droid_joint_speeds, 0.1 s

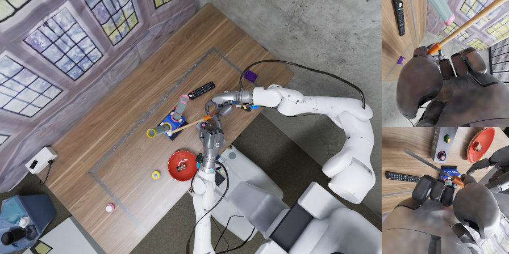R joints -61 -67 2 -136 20 -38 29, 464 -137 228, -13 69 -72, -92 19 35, 15, tips -43 -149 233, -43 -174 233, -17 -140 135, 2 -140 134, 18 -144 125. L joints 54 35 42 -121 104 1 16, 454 -112 243, 83 -37 -42, 22 -48 85, 41, tips -63 140 229, -62 191 229, -28 144 137, -6 147 132, 11 152 128. Camera 395 82 1123, 11 -13 -98, -74 -68 0

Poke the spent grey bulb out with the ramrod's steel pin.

[0.00, 0.00, 0.00, 0.00, 0.00, 0.00, 0.00, 1.00, 0.000, 0.000, 0.000, 0.000, 0.000, 0.000, 0.000, 0.000, 0.000, 0.000, 0.000, 0.000, 0.000, 0.000, 0.000, -0.06, -0.05, 0.02, 0.10, 0.00, -0.01, 0.02, 0.56, 0.000, 0.000, 0.000, 0.000, 0.000, 0.000, 0.000, 0.000, 0.000, 0.000, 0.000, 0.000, 0.000, 0.000, 0.000]
